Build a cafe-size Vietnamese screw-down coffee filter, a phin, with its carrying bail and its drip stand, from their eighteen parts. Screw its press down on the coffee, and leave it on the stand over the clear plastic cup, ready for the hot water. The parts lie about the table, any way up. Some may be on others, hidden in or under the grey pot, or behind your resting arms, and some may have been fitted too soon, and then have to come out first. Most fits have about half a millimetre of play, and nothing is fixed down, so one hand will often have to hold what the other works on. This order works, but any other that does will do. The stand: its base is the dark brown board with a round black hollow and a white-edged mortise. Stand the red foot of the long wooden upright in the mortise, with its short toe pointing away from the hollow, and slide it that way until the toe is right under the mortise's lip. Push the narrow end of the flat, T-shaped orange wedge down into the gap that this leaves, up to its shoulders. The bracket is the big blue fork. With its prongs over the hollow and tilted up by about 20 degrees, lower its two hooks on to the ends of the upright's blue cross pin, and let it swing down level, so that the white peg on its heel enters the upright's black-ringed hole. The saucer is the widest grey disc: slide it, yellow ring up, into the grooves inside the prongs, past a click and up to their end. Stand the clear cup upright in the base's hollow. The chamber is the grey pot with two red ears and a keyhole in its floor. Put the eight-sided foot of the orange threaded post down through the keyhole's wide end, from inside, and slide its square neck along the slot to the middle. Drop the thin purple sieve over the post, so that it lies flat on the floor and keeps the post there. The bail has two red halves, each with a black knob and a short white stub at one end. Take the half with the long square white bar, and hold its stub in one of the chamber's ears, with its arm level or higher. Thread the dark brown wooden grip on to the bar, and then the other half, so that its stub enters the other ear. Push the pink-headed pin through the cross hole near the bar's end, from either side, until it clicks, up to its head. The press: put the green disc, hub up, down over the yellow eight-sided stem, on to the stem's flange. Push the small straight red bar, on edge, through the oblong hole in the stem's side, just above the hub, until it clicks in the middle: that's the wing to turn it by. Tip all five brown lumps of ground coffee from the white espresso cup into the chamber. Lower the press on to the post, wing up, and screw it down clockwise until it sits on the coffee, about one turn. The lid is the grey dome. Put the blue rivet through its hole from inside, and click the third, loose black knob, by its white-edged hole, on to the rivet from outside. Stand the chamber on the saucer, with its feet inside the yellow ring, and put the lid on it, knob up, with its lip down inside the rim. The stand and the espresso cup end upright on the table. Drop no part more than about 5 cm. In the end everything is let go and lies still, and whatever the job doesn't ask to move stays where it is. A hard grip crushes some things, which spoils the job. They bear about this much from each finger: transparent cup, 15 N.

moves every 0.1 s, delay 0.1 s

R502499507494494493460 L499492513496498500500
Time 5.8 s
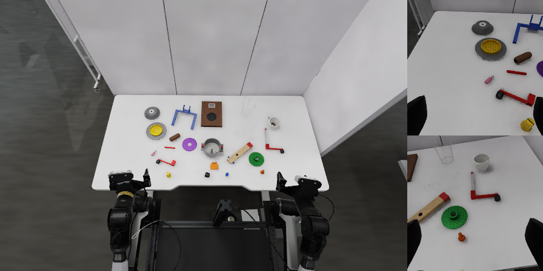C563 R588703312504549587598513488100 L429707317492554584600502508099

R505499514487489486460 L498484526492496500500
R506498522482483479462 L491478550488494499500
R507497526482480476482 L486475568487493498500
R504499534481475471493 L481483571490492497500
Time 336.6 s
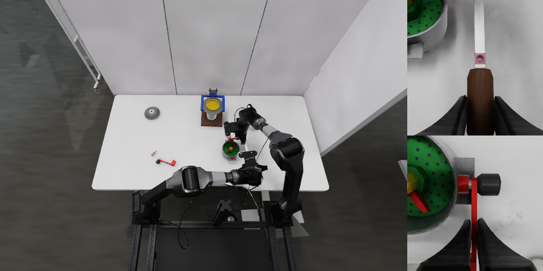C563 R545748375493600499495501600005 L558745334518587547597478505024

L486513462479510491500
R500500504502497500496 L482510464477510487500
R500500505502497500496 L482501470478508483500
R499500504502497500496 L484494478483504479500
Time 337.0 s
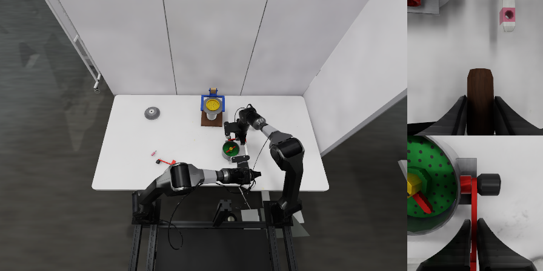C563 R545748374493600498496502600005 L551749323530592523595469502024

R499500504 L487490482486501476500
R499500504 L494488488491498475500
R500500504 L499486493494496474500
R500500504 L507485499500494475500
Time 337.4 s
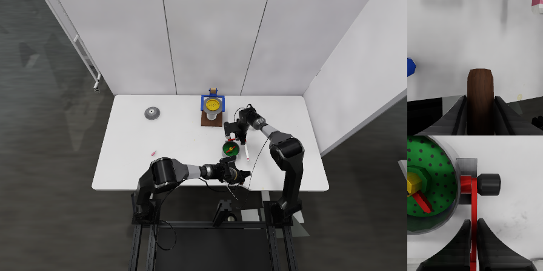C563 R545748374493600498494502600005 L546747320552585512584447508024

R500500503 L513484504503492475500
R500500502 L520486509508490477500
L524488510511490479500
L527493513515487483500
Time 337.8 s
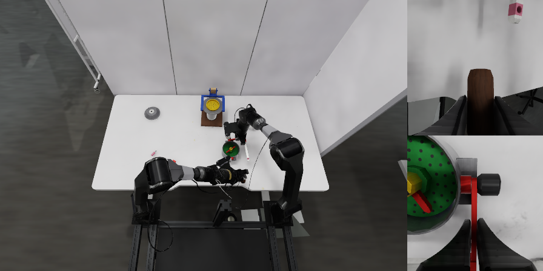C563 R545748374493600498494502600005 L551742322570568521567427512024

L527501515518485486500
L519507518520484491500
L513506520521483494500
L506503523517486497500
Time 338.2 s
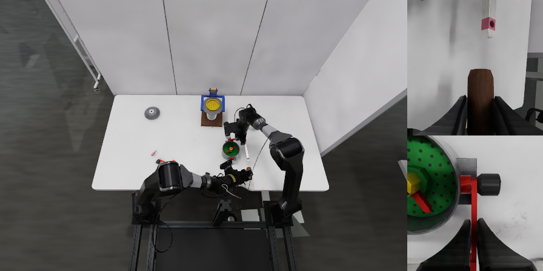C563 R545748374493600498494502600005 L557745327572553544556418506024

L501501525512490498500
L500499517506495499500
L501498509503497499500
L502498503
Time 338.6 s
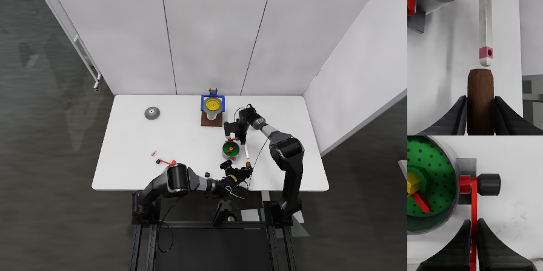C563 R545748375493600498494501600005 L557745333569548555555416504024

L502499501
hold
hold
hold
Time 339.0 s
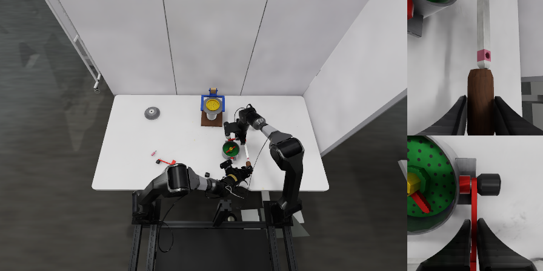C563 R545748375493600498494501600005 L557745333569547556554416504024

hold
L501499499
hold
hold
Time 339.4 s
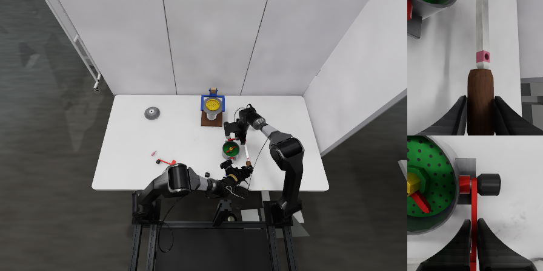C563 R545748375493600498494501600005 L558745333569546556554416503024

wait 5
L501499498499502499500
L502498497498504498500
L502499497498503498500
hold
L498501500
L497502500
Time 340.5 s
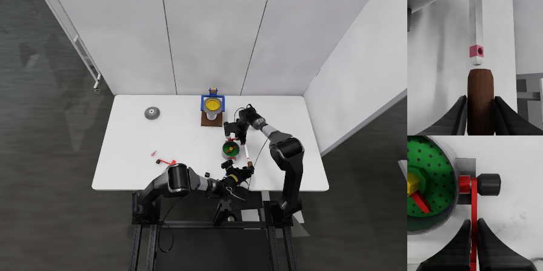C563 R545748375493600498494501600005 L559744333571545554552415502024

L497502500
L497502500
L498501500
hold
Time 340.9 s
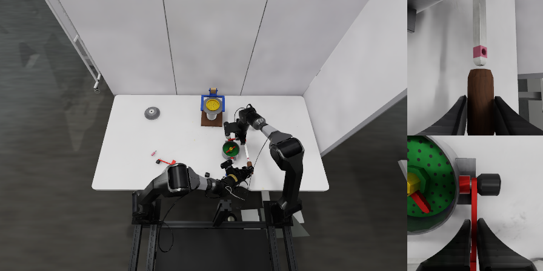C563 R545748375493600498494501600005 L558745333571546554553415503024

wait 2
L500499499
hold
L500499500
L500500502
L499500505
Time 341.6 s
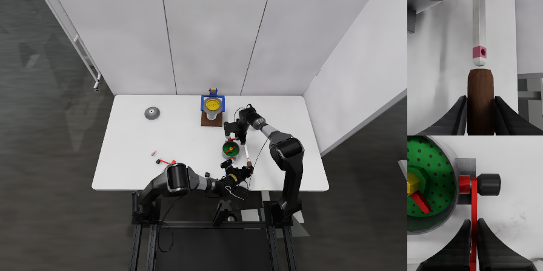C563 R545748375493600498494501600005 L558744333571546553553415503024

L499500508
L499500509
L500499509
L500499509
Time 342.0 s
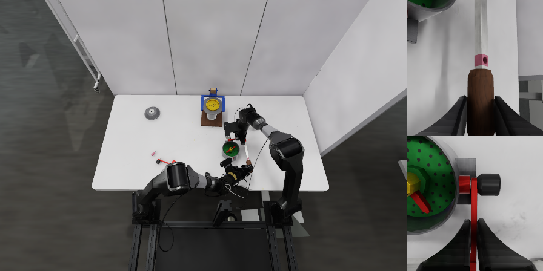C563 R545748375493600499494501600005 L557745335571546553553415503024

L500499510
L501499510
L501499509
L501499509
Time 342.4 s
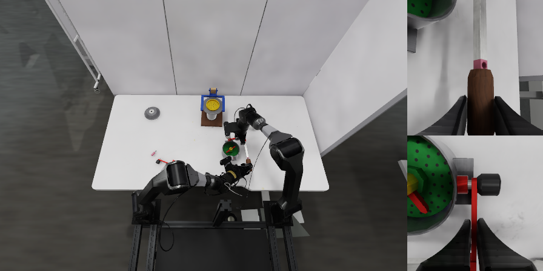C563 R545748375493600499494500600005 L557745337571547553553416503024

L501499510
L501499511
L501499511
L502499508
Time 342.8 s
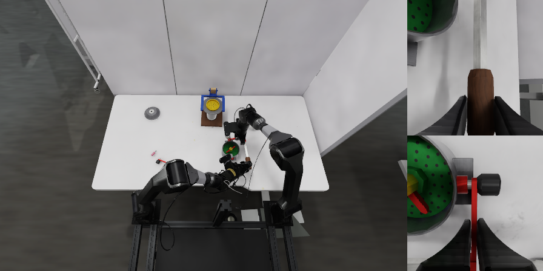C563 R545748375493600499494500600005 L557745339571547553553416503024

L502499509
L502499510
L502499512
L501499513
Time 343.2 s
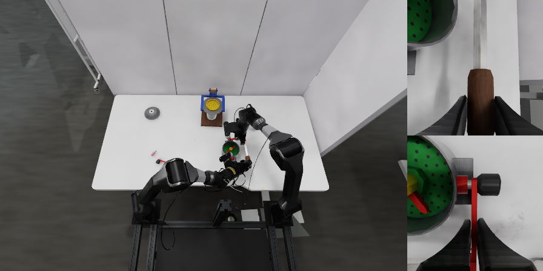C563 R545748375493600499494500600005 L557745340571547552554416503024

L501499512
L500499514
L500498517501497499500
L499498519501497499500
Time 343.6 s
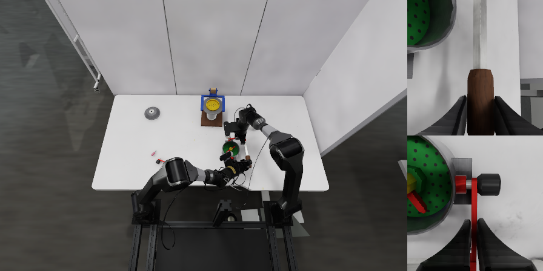C563 R545748376493600500493500600005 L557745341572548550554416503024

L499498521502497498500
R500500498 L498498520502497498500
R500501496 L500500500500500500500
R501502495 L500500500
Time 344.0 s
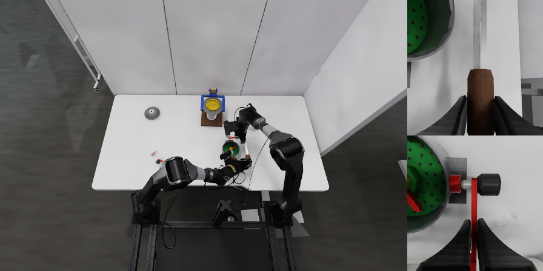C563 R545748377493600502493498600005 L557745342572548550555416501024

R501502495
R500502495 L499500504
R500502496 L499501504
R500502496 L499501504
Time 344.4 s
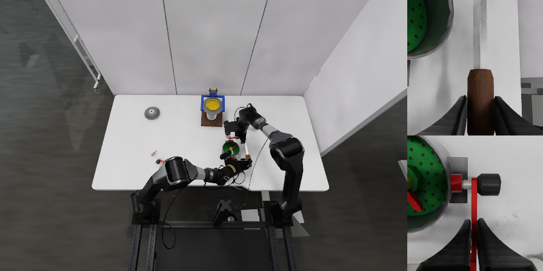C563 R545748376493600501493499600005 L558745342572548549555416501024

R500501496 L499501506
R500501497 L499501509
R500501498 L499500512501499500500
R500501498 L499500515
R500501498 L499500514
L499500516
L498500518501497498500
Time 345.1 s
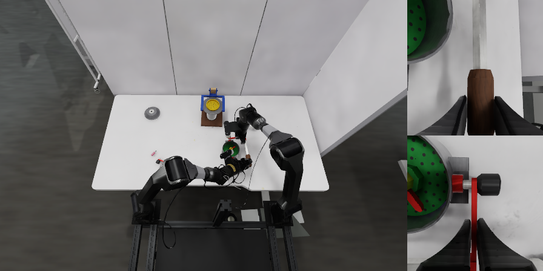C563 R545748376493600499494500600005 L557745343572549549555417501024

L499500517
R499499502 L499500517
R499499502 L499500517
R499499502 L499501518
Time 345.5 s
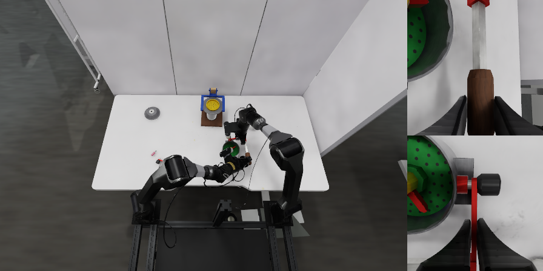C563 R545748375493600499494501600005 L557745345573548549555416501024

R499499502 L499501520501497499500
R499499502 L498500520502497499500
L498500520502497499500
R500499502 L499500516
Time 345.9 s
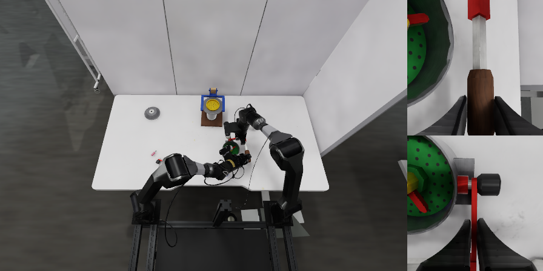C563 R545748375493600499493501600005 L557745349572548550554416502024

R500499502 L500501512
R500499502 L500501509
R500500502 L501501507
R500500502 L501501506
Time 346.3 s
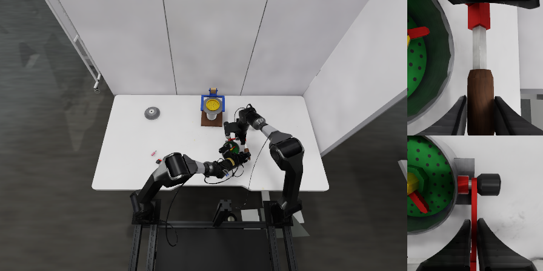C563 R545748375493600499493501600005 L557745351572547551554416502024

L501501506
R500499502 L501501506
L500501505
L500500504
hold
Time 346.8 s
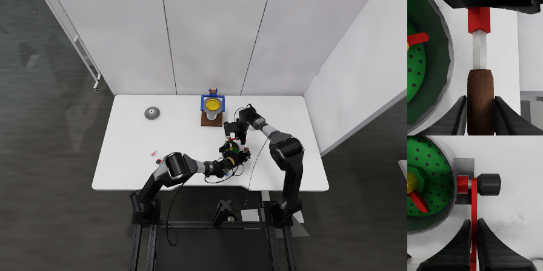C563 R545748375493600499493501600005 L557745352572547552554416502024

hold
hold
hold
L500499497500501500514
L499498495500501500506
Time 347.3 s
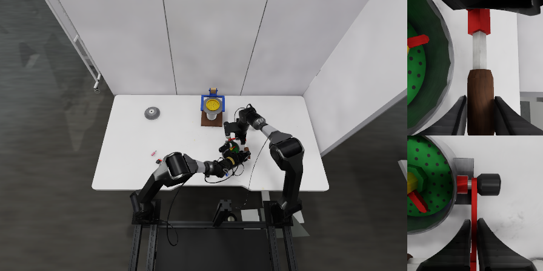C563 R545748375493600499494501600005 L557745353572547552554416502029

L498496493
R500500502 L494497491
R500500502 L493496491
R500500502 L495496492
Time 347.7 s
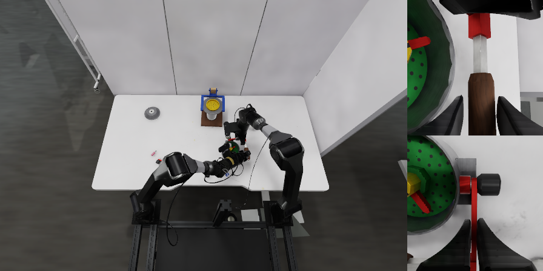C563 R545748375493600498494501600005 L556745352572546552554416501030

R500500502 L497496493
R500500502 L499496494
L499496494
L499496494
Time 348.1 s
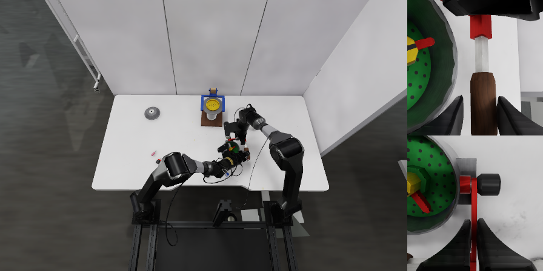C563 R545748375493600498494501600005 L555744352571547552554416501030

L499496494
L500497494
L501498495
L501499496
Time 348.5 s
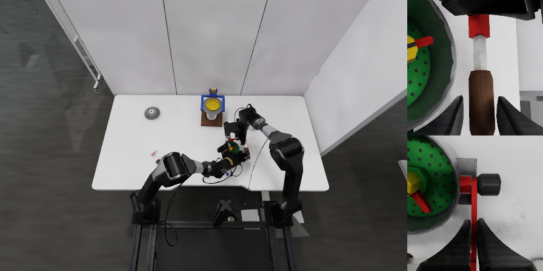C563 R545748375493600498494501600005 L555744351572546552554416501030

hold
hold
hold
hold
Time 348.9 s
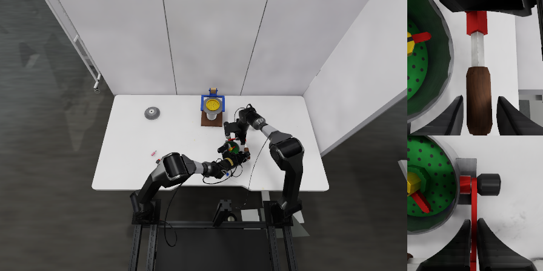C563 R545748375493600498494501600005 L555743351572546552553415501030

L490496494
L481490489
L463483489499498501500
L451478493498496502500
L438481507494493505500
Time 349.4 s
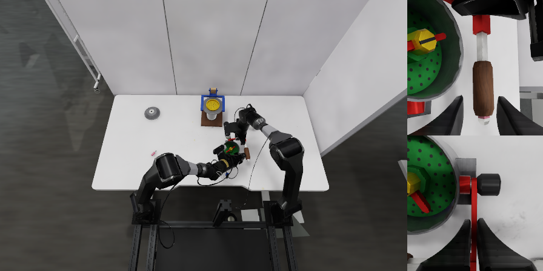C563 R545748375493600498494501600005 L545738347571548552555416503030

L430487519490491509500
L425499528484491513500
L423507529479492515500
L421509522474493515500
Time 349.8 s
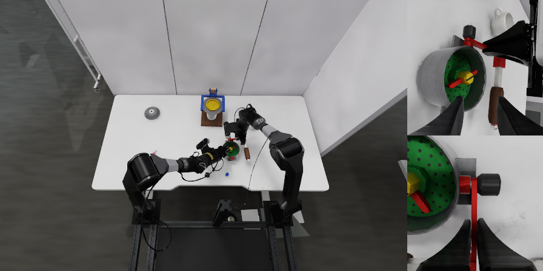C563 R545748375493600498494501600005 L522734355560562551561424522030

L420508514472495515500
L421502504470496512500
L422497497469496508500
L422497489468495505500
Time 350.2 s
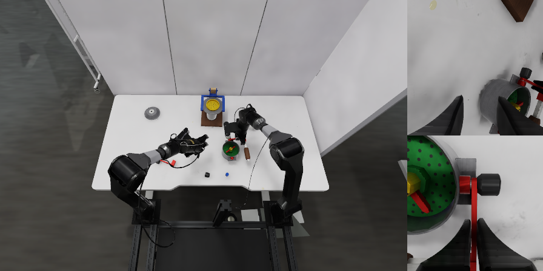C563 R545748375493600498494501600005 L495735360545584531568445548030

L422499483467494503500
L424508480465491500500
L425515479464487498500
L432527480465483496500
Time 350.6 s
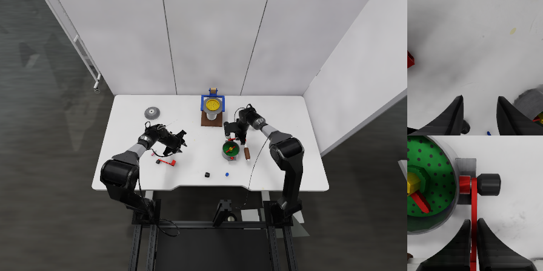C563 R545748375493600498494501600005 L469737356541591504562468572030

L438536481467481494500
L450536482472481493500
L460534481475483493500
L480528483483489494500
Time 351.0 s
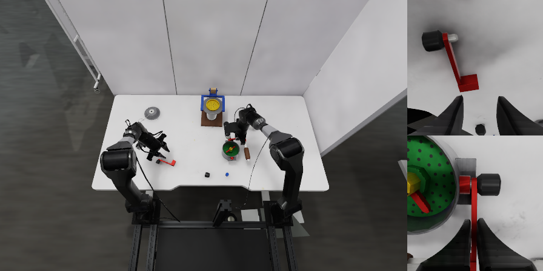C563 R545748375493600498494501600005 L450748352547587486542492590030

L496524485489494495500
L503514490494498496500
L502508496497499498500
L500505499
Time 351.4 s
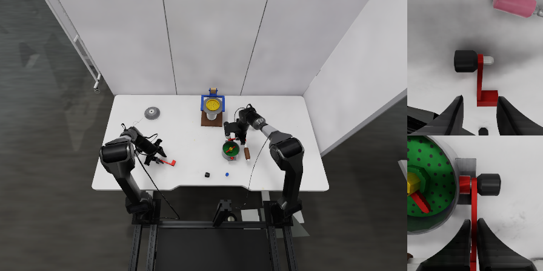C563 R545748375493600498494501600005 L449753348551584481538498592030

L499504499
L499504499
L500504498
L500503499
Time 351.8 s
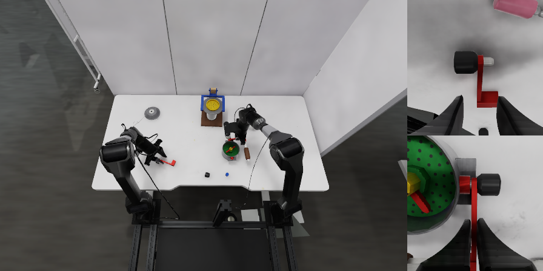C563 R545748375493600498494501600005 L449753348551584480538499592030

hold
hold
hold
hold
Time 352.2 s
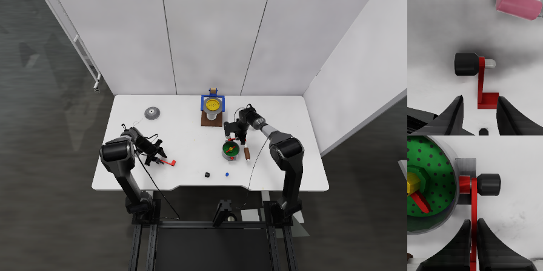C563 R545748375493600498494501600005 L449754348551583480538499593030

hold
L505508498499499500495
L510515497499499500495
L511519496499499500495
L512519497
L509512498
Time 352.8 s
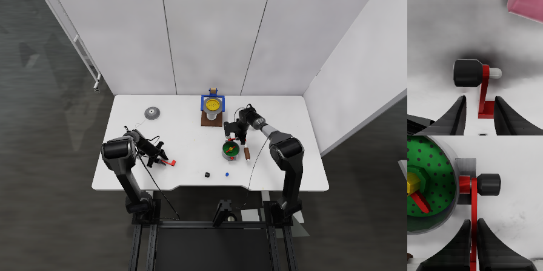C563 R545748375493600498494501600005 L452759347552583480536501593024

L505505500
L503501500
hold
hold
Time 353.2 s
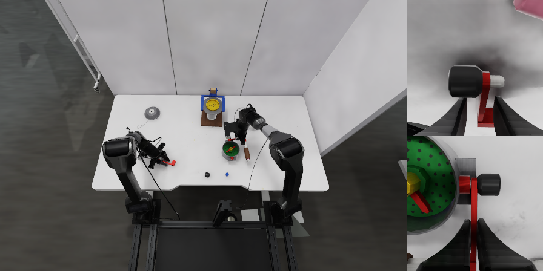C563 R545748375493600498494501600005 L453760347552583480536500593024

hold
hold
hold
L500500500500501500477
L500500500500501500477
